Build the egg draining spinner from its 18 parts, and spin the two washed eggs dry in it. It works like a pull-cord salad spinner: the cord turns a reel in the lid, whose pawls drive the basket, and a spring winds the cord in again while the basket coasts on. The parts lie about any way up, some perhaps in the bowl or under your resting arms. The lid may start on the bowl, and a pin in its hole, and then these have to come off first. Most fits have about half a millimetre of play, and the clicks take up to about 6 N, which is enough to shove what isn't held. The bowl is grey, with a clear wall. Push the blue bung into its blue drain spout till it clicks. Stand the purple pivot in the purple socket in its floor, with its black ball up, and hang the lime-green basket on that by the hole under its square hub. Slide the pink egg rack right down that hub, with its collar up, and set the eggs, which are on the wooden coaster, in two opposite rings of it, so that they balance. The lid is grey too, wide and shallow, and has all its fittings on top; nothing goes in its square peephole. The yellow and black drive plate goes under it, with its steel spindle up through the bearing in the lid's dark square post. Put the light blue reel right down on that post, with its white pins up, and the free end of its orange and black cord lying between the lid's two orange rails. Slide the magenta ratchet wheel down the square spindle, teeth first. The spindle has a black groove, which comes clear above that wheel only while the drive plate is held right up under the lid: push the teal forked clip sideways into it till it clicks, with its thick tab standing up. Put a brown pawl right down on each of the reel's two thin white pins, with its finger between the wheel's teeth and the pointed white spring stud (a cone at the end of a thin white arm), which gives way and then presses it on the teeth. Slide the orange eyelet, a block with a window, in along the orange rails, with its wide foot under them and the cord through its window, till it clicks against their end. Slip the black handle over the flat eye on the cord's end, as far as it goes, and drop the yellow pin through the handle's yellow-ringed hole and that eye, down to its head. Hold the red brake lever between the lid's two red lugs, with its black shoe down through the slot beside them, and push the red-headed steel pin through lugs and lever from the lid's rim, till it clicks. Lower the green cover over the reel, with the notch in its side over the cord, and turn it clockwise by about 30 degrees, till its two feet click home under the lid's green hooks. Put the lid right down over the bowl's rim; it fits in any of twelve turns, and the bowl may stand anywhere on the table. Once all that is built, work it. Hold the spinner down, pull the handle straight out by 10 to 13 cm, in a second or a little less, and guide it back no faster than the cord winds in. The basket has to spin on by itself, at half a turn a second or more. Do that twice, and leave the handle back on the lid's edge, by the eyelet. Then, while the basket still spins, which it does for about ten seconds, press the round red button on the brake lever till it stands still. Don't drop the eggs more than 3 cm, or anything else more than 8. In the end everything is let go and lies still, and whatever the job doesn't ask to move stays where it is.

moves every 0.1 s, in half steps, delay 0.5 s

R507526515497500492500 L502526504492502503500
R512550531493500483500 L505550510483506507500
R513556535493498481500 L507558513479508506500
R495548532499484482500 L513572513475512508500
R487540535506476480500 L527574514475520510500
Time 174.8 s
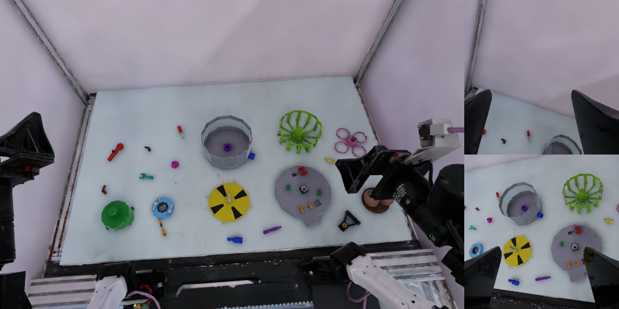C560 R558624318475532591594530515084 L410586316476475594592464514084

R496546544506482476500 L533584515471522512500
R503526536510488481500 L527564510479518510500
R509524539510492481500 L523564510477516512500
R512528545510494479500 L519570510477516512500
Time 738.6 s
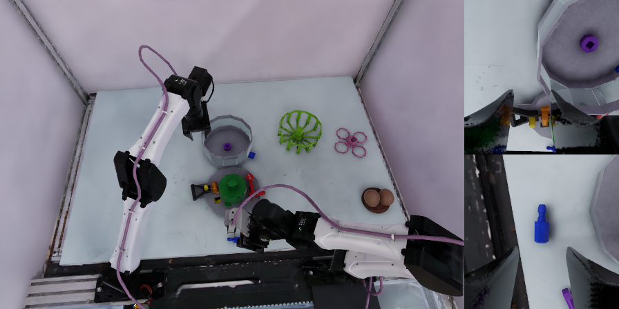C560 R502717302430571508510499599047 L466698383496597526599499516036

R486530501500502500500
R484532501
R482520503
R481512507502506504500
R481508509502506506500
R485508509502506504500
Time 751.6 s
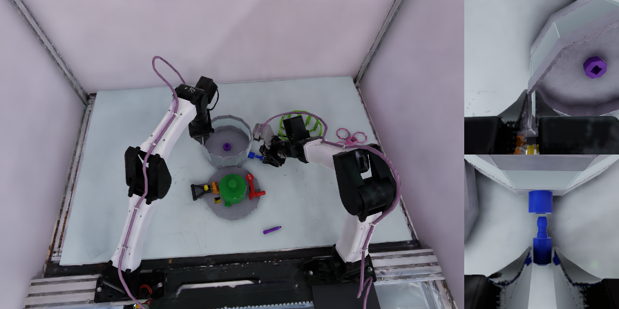C560 R522725374435570530538497592017 L468713387495597523599502513003

R500504498 L496590454473502516498
L496590454473502516498
L496592452471502516498
R500504498 L498588454473502516498
L496590454473502516498
L496592452471502516498
L496592452471502516498
L496590454473502516498
L496592452471502516498
R498502500 L496592452471502516498
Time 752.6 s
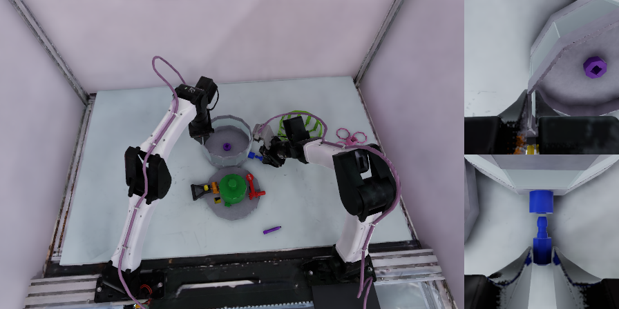C560 R522725374435570530538497592017 L468713387495597523599502513003

R496502502 L496590454473502516498
R494500504 L496592452471502516498
R492500503 L496592452471502516498
R491496507 L496590454473502516498
R491496507 L496592452471502516498
R491496509 L496592452471502516498
R489496511 L496590454473502516498
R487496511 L496592452471502516498
R483496513 L496592452471502516498
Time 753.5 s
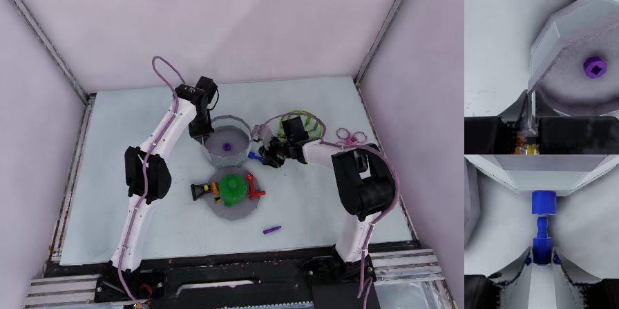C560 R522726374435570529538497592017 L468713387495597523599502513003

R479496514 L496590454473502516498
R500500500500500500490 L496592452471502516498
L496592452471502516498
L496590454473502516498
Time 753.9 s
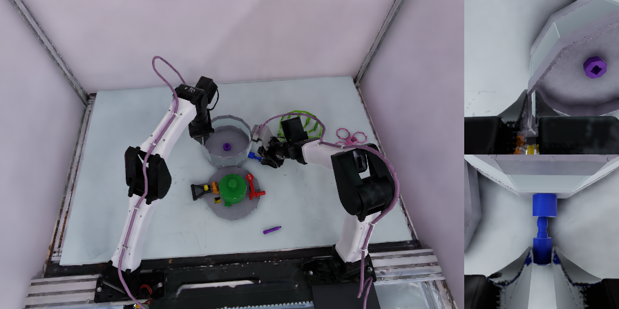C560 R521726374435570529539497592017 L468713387495597523599502513003

L496592452471502516498
R492500499 L496592452471502516498
R486500499 L496590454473502516498
R486500499 L496592452471502516498
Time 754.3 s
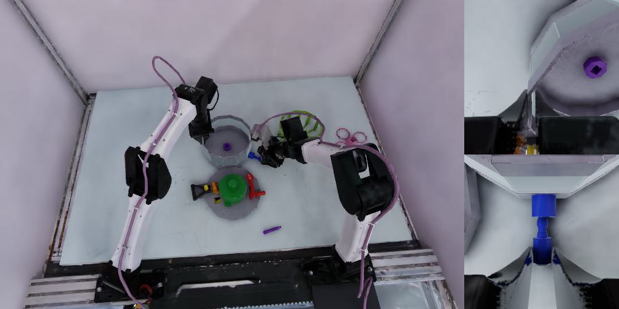C560 R521726374435570529540498592017 L468713387495597523599502513003

R484498501 L496592452471502516498
R482498503 L496590454473502516498
R478498504 L496592452471502516498
R500500500500500500490 L496592452471502516498
L496590454473502516498
L496592452471502516498
L496592452471502516498
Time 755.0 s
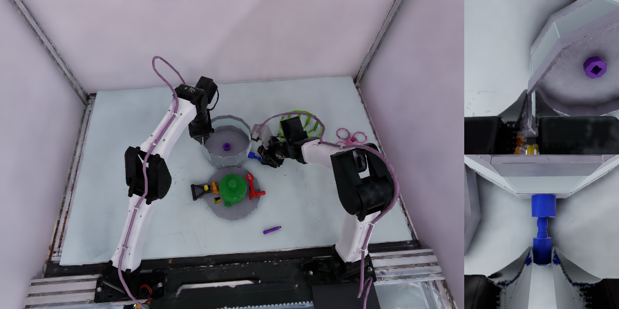C560 R521726374435570530540498592017 L468713387495597523599502513003

R502500498 L496590454473502516498
R504500496 L496592452471504516498
R508500495 L496592452471502516498
R510502495 L496590454473502516498
R510502495 L496592452471502516498
R510502495 L496592452471502516498
R510502495 L496590454473502516498
R511502493 L496592452471502516498
R511502493 L496592452471502516498
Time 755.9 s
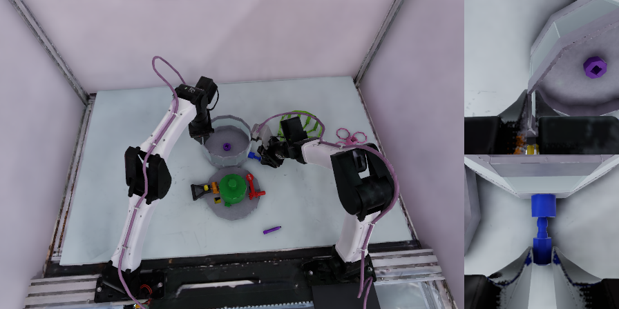C560 R521726374435570530540498591017 L468713387495597523599502513003

R510502495 L496590454473502516498
R511502493 L496592452471502516498
R511502493 L496592452471502516498
R511502493 L496590454473502516498
R511502493 L496592452471502516498
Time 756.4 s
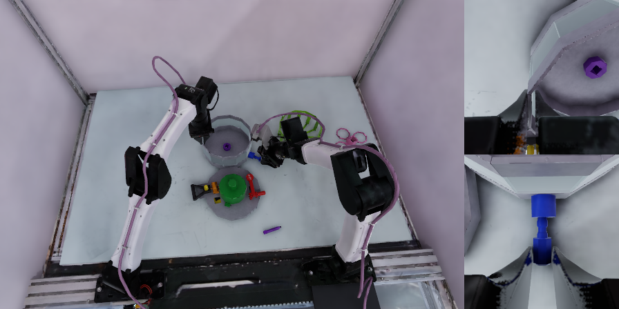C560 R521726374435570530540498591017 L468713387495597523599502513003

R506500495 L496592452471502516498
R502498496500496500490 L496590454473502516498
R504496502 L496592452471502516498
R505494506 L496592452471502516498
R505494506 L496590454473502516498
R505494506 L496592452471502516498
R505494506 L496592452471502516498
R505494506 L496590454473504516498
R505494506 L496592452471502516498
R504494504 L496592452471502516498
R500494502 L498588454473502516498
R500494502 L496592452471502516498
R500496502 L496592452471502516498
R500496502 L496592452471502516498
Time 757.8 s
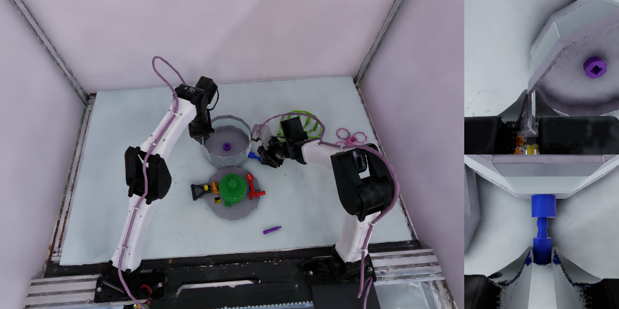C560 R521726374435570530539497592017 L468713387495597523599502513003

R500496502 L496592452471502516498
R500496502 L496592452471502516498
R500498502 L496592452471502516498
R500498504 L496592452471502516498
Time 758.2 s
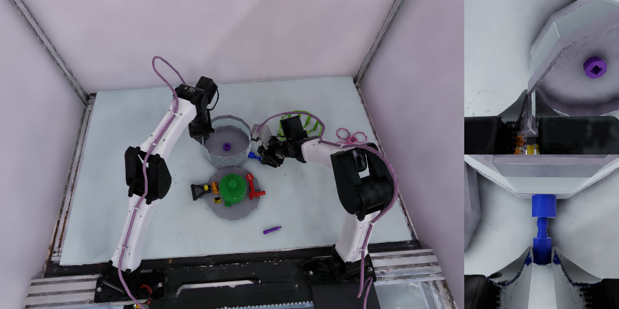C560 R521726374435570528538498592017 L468713387495597523599502513003

L496592452471502516498
R500498502 L496592452471502516498
L496592452471502516498
L496592452471502516498
R496498502 L496592452471502516498
R490498501 L496592452471502516498
R488496503 L496592452471502516498
R486496505 L496592452471502516498
R487498509 L496592452471502516498
R483500507 L496592452471504516498
R481500507 L496592452471504516498
R477498506 L496592452471504516498
R477498508 L496592452471502516498
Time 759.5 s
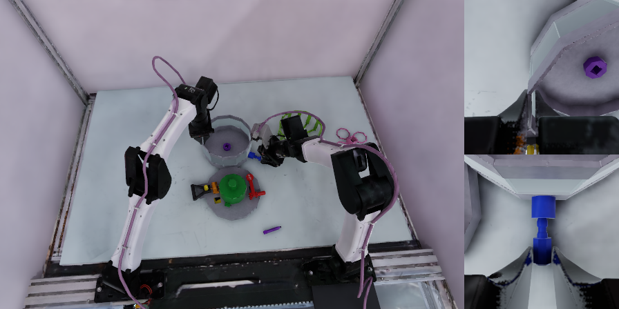C560 R521725375434570528538498593017 L468713387495597523599502513003

R477498510 L496592452471502516498
R481498509 L496592452471502516498
R485498507 L496592452471504516498
R485498507 L496592452471504516498
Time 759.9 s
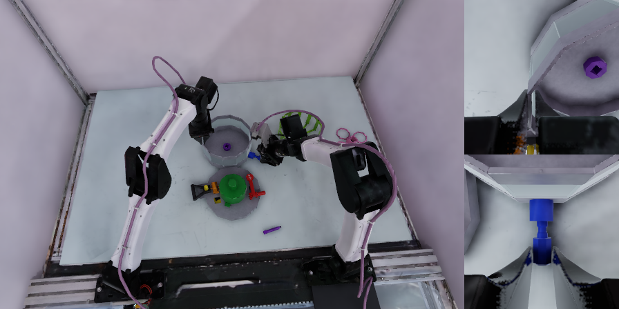C560 R520725375434570528538499592017 L468713387495597523599502513003

R485498507 L496592452471504516498
R488498505 L496592452471502516498
R492498503 L496592452471502516498
L496592452471502516498
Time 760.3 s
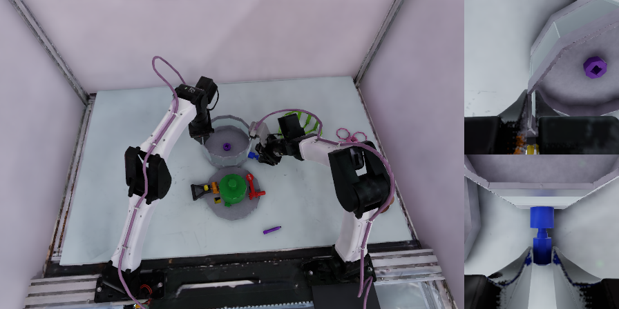C560 R519725376434570528538500592017 L468713387495597523599502513003

L496592452471504516498
L496592452471504516498
L496592452471502516498
R496500502 L496592452471502516498
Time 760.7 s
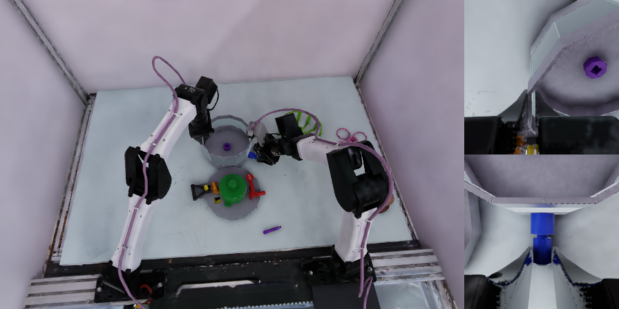C560 R517725376435570528538499592017 L468713387495597523599502513003

R492500503 L496592452471502516498
R490500505 L496592452471502516498
R490498505 L496592452471504516498
R490498505 L496592452471504516498
R490498505 L496592452471502516498
R500500500 L496592452471502516498
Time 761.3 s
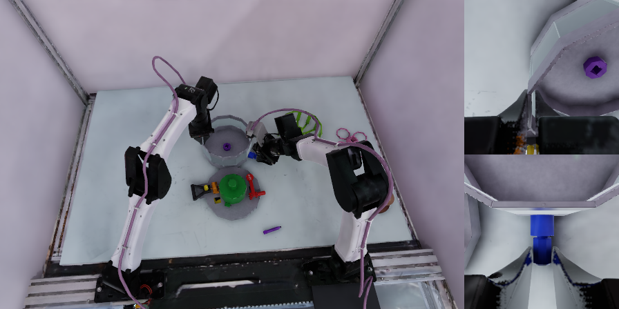C560 R517725376435570529539498592017 L468713387495597523599502513003

R500500500500500500490 L496592452471502516498
L496592452471504516498
L496592452471504516498
R502500500 L495576461477502512498
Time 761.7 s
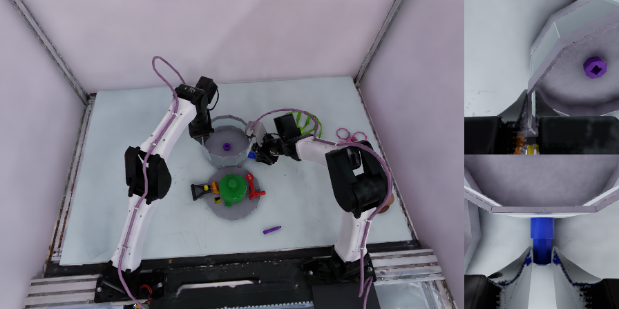C560 R517725376435570529539498592017 L468713387495597523599502513003

R506500502 L494560469481500511498
R506500502 L494558469481500511498
R506500502 L496546476485500509498
R506500502 L496538480487500507498
R506500502 L497530484490500505498
R506500502 L497528486492500505498
R504500502 L499522488492500503498
R504500502 L499518490494500504498
L499512492496500502498
L500506494
L500502496498500500498
L500500496
L500502494
L500502494
L500502494
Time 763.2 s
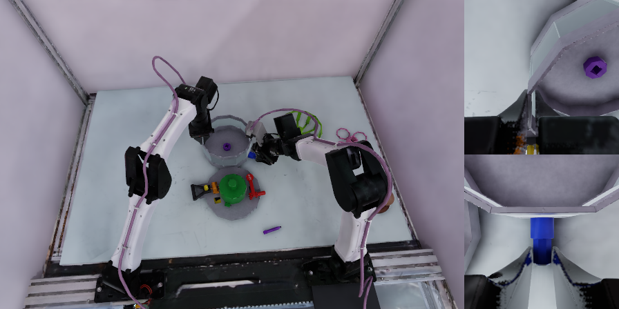C560 R517725376435570529539499592017 L468713387495597523599502513003

L500502494
L500502494
L500502494
L500502494
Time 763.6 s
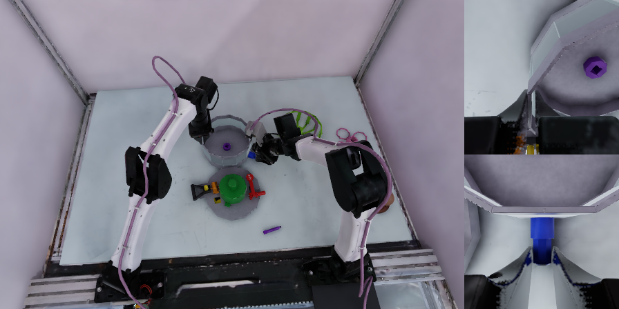C560 R516725377435570529539498592017 L468713387495597523599502513003

L500502494
L500502494
L500502494
R500500498500502500531 L500502494498500500531
R500500498500502500531 L500502494498500500531
R500500498500502500527 L502500496498500500527
L507488509
L509484515508500497500
L509488515508500497500
L507494511
L507496511
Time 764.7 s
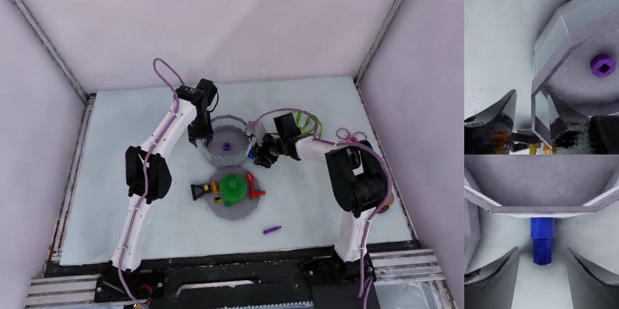C560 R516725377435570529539498592047 L467715384493598518599504513032

L505496510
R502502496 L505496508
R504504496 L504498506
R504504496 L504498504
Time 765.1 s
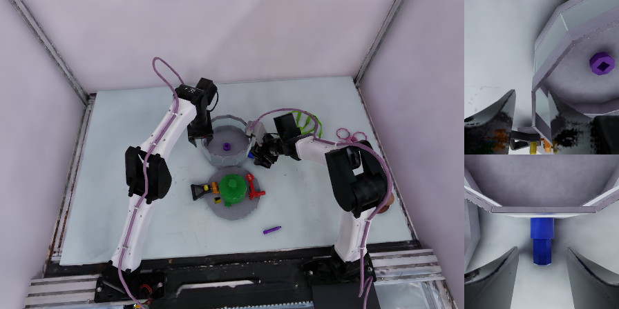C560 R516725377435570529539498592047 L467714385494598519599504513032

R504504496
R502502496
hold
hold
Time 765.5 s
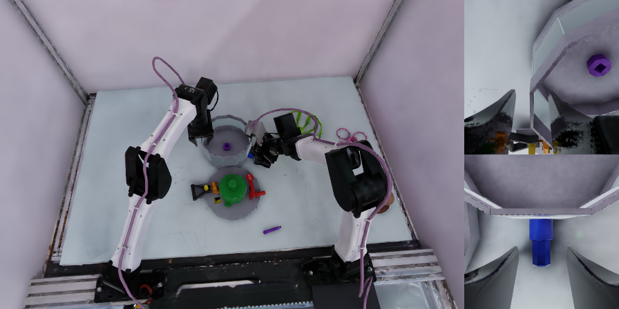C560 R516725377435570529539498592047 L467714386494598521599503513032

hold
hold
hold
hold
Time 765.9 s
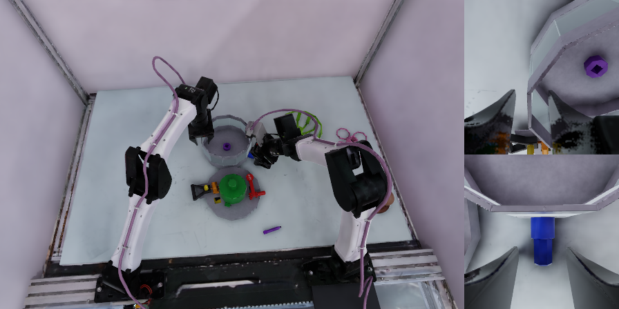C560 R516726376435570529539499592047 L468714387495597522599502513032

L498502496
L498502496
L498502496
L498502496
L498502496
L498502498
L498502498
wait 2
R504490498 L500500498
R508482497 L500500496
R515468491
R519458484
R517452459495492494500
R513452435493482487500
R507470436491480485500
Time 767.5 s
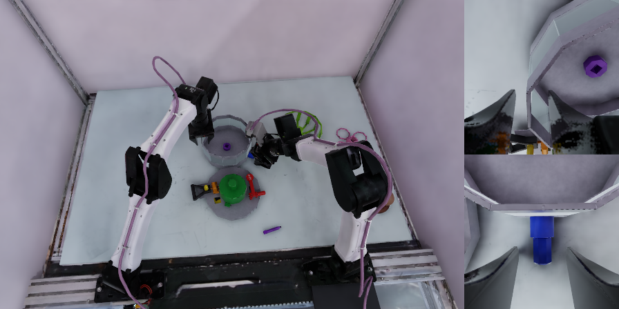C560 R517725377435570530540498592047 L468713387495597522599502513032

R506478424491478481500
R501484412490474477500
R498486405490472475500
R500490398492468473496
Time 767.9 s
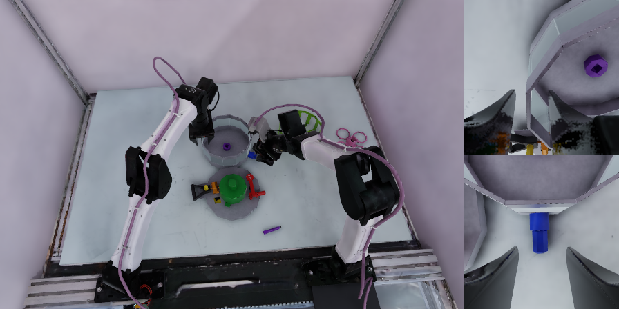C560 R518717376435569532540496591047 L468714386495597522599502513032

R507500392492466471500
R510514400490470471500
R513524395488468469500
R513526393490468469500
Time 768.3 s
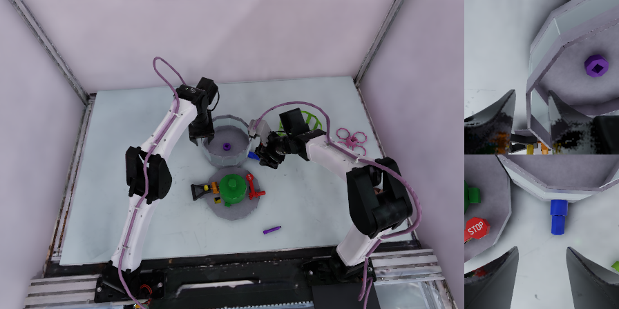C560 R519710367437573526533494594047 L468714386495598521599502513032

R512526401490470471500
R512522397492468469500
R514518399492468469500
R516520405492472469500
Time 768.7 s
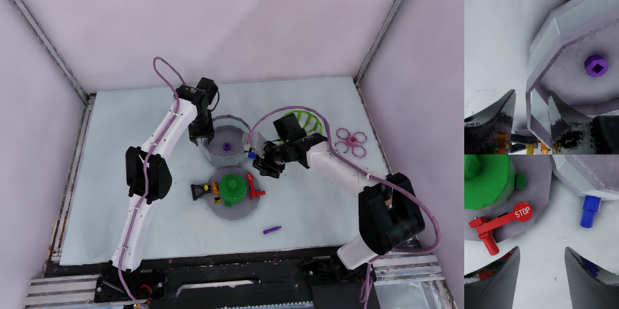C560 R519706355441579519519491598044 L468714386495598521599502513032

R518524399492470469500 L502490500
R520526399493470467500 L504482498
R520528407492472469500 L506478498
R521534411492474469500 L506470500504502498500
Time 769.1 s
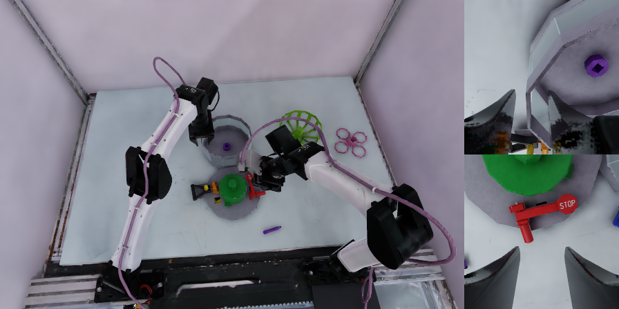C560 R518707342448585510505491599044 L468714386495598521599502513032

R522540424492478471500 L504474498
R522542430492480473500 L500478498502502498500
R521538439494484475500 L500472500
R518530453494488479500 L502476502506500498500
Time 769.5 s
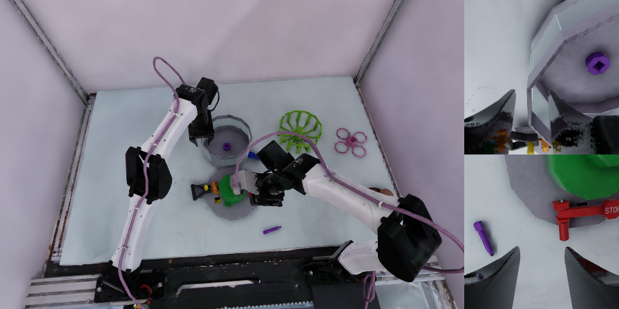C560 R518708329456590503490491599044 L468713385495598521599503513032

R517526459495492482500 L502472502506500498500
R515522465495492484500 L504468502508500497500
R517524465495494486500 L502470502506500496500
R515522469495494486500 L502474502506500498500
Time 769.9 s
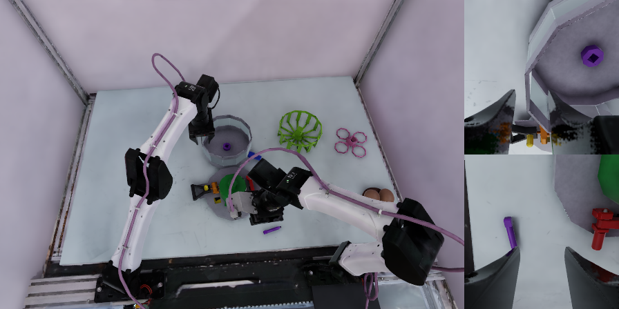C560 R519711318464593498477493597044 L469709385495598522599502513032

R514522471495494486500 L502478504506500498500
R510520473495494488500 L502480504
R510520475495494488500 L502476506506500498500
R512518479495496488500 L502478506506500498500
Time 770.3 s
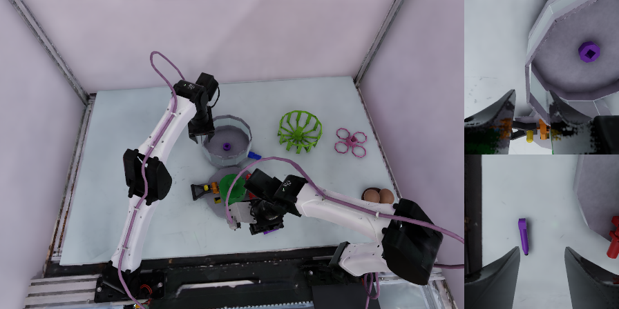C560 R519714314469595496472494596044 L469707384496597523599501513032

R509516485495498490500 L501482508506500498500
R511514487495498490500 L502488506
R511514489495498490500 L502488506
R511514489495498490500 L502488506
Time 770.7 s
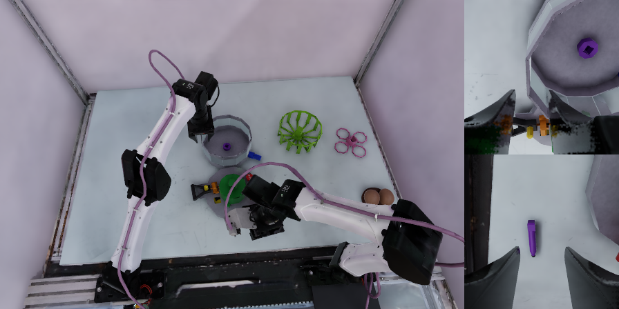C560 R520715311471596495470495595044 L469705384496597524599501513032

R511514489495498492500 L502488506
R511514489495498492500 L502488506
R511514489497498492500 L499490508
R509512491497498492500 L502494506
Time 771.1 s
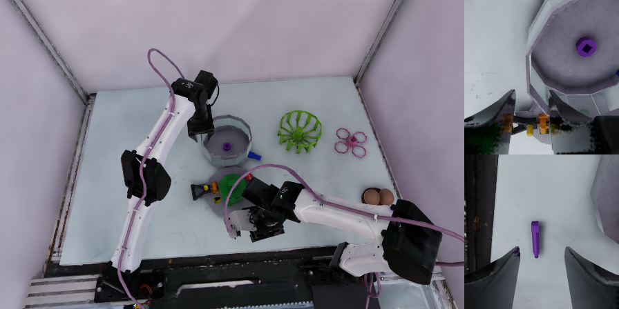C560 R520716310472596495469496595044 L469704384496597524599501512032

R508506495498500494500 L500498506
R504502498 L500504502
L500504500
L500504500
L500506500
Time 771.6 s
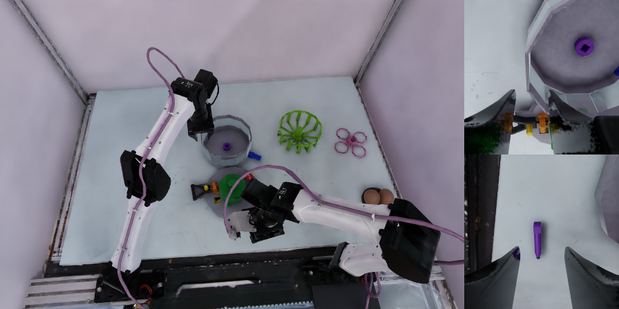C560 R520717309474596494468497595044 L469702384497597526599500512032

L500506500
L500504500
L500504500
L500504500
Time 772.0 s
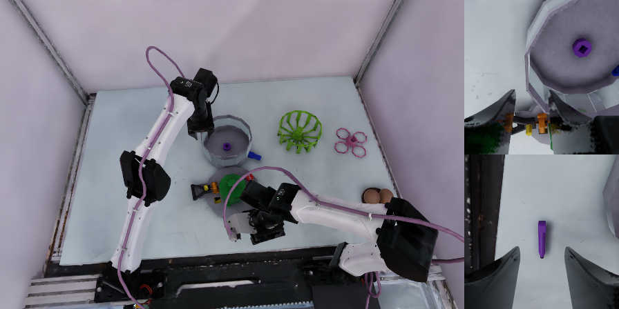C560 R521718309476597493468499595044 L469701385497596527599500513032

L500504500
L500504500
L500504500
L500504500
L500506500
L498508498
L498508498
L498508498
R498508500 L498508498
R496518500 L500508498
R494530500 L498508498
